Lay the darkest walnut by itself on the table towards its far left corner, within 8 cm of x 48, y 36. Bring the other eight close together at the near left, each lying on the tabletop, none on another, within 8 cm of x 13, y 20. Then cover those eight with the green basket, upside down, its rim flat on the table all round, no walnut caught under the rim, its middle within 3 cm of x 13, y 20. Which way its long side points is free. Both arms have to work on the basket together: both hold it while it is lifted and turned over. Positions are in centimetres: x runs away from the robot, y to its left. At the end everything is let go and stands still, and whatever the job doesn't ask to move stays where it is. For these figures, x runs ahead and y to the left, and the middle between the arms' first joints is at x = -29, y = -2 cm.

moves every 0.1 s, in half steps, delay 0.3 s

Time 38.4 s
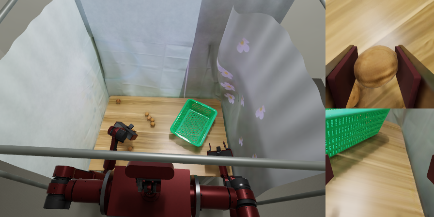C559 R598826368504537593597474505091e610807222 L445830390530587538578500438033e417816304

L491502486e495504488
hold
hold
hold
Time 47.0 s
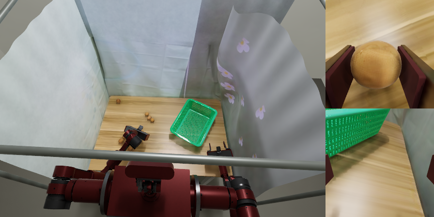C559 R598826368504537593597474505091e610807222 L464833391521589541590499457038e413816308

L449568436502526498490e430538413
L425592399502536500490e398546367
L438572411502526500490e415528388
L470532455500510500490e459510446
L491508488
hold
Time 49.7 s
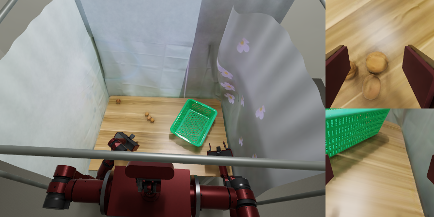C559 R598826368504537593597474505091e610807222 L451830373529588537579499439051e405820299

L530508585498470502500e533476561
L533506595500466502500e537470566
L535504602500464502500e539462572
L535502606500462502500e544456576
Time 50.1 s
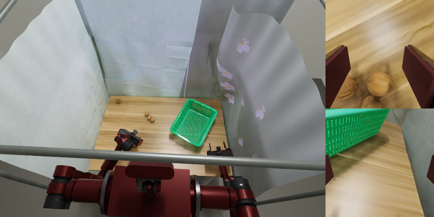C559 R598826368504537593597474505091e610807222 L455832384523589539587499451050e408818306

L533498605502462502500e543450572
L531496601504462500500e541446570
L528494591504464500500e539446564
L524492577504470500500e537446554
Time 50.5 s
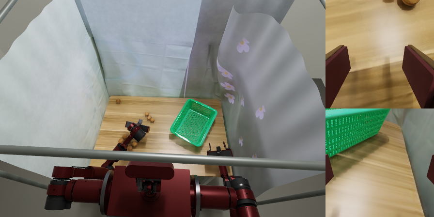C559 R598826368504537593597474505091e610807222 L462834406509590543598500478050e417810321

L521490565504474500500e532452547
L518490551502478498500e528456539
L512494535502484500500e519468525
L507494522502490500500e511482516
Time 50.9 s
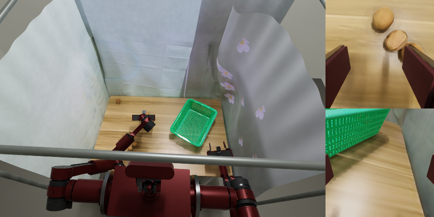C559 R598826368504537593597474505091e610807222 L468834424498589546600500504050e425799333

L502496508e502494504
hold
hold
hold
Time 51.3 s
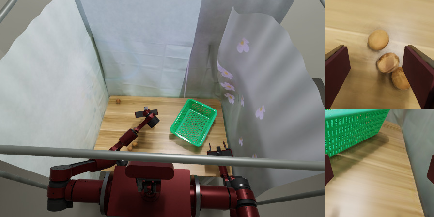C559 R598826368504537593597474505091e610807222 L470832430493588546599500515050e429793339

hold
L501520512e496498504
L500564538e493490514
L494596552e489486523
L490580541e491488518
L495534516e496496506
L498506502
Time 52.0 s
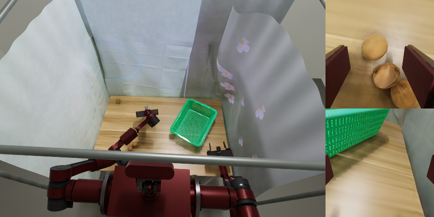C559 R598826368504537593597474505091e610807222 L471841436493588547599499515050e428791340

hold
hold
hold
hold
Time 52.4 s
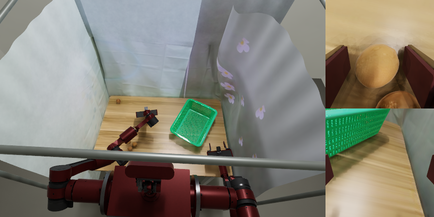C559 R598826368504537593597474505091e610807222 L469849439493588546599500515050e427790343

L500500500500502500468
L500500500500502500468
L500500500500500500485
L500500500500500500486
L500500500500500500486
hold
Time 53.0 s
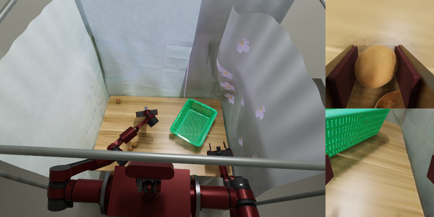C559 R598826368504537593597474505091e610807222 L469848439494588547599499515033e427790342

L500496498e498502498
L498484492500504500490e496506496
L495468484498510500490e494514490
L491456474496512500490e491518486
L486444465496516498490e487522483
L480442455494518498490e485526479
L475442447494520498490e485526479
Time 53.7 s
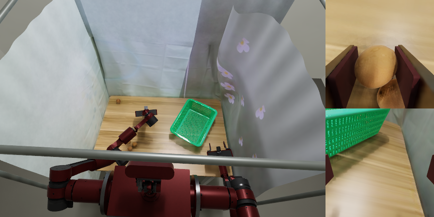C559 R598826368504537593597474505091e610807222 L469843437496588547600499510033e426792341

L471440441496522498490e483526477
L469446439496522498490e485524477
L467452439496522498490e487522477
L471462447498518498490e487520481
